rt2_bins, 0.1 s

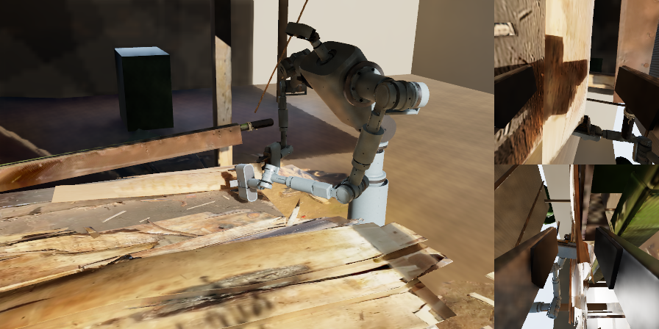R 151 -476 55, 83 55 -1, -1 -1 -100, 40. L 345 -295 74, 13 -96 -27, 5 -26 96, 88. Camera 1007 1670 906, -33 -88 -34, -94 35 0

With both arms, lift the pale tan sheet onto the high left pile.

0 129 128 129 128 128 128 208 128 127 128 128 128 128 0
